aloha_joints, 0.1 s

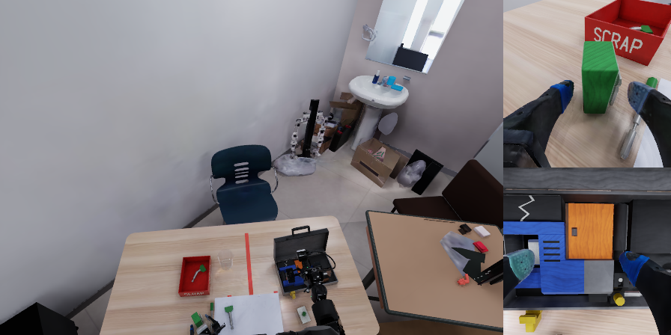R joints 21 25 -13 58 25 8 -47, 370 -235 56, 47 5 -88, 13 -99 1, 92. L joints 20 -4 12 55 -39 22 -52, 198 239 36, 83 51 -23, 52 -85 1, 61. Camera -103 26 1256, 70 -5 -71, -8 -100 -1
[0.348, -0.063, 0.202, 0.953, -0.674, 0.387, -0.901, 0.65, 0.369, 0.439, -0.226, 1.014, 0.432, 0.146, -0.814, 0.99]

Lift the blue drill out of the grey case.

[0.393, -0.078, 0.239, 1.024, -0.702, 0.431, -0.893, 0.66, 0.410, 0.417, -0.243, 0.917, 0.415, 0.161, -0.766, 0.99]
